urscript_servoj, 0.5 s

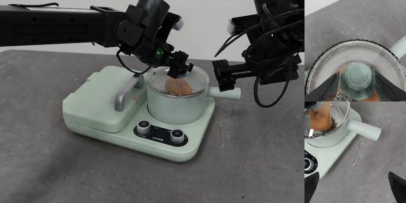R joints 14 80 77 -51 -6 -5, 356 -202 208, 51 19 -84, 36 -93 0, 91. L joints -39 118 103 -24 -1 -1, 466 -58 179, 61 -46 -65, -60 -80 0, 42. Camera -220 -85 562, 81 10 -58, 13 -99 0
servoj([0.2440, 1.3948, 1.3489, -0.8907, -0.0982, -0.0945]) # right
rq_move(2) # right
servoj([-0.6779, 2.0630, 1.8061, -0.4212, -0.0132, -0.0092]) # left
rq_move(137) # left

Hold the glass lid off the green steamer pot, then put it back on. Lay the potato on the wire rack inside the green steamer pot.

rq_move(1) # right
servoj([-0.6825, 1.9078, 1.7113, -0.4865, -0.0147, -0.0156]) # left
rq_move(0) # left
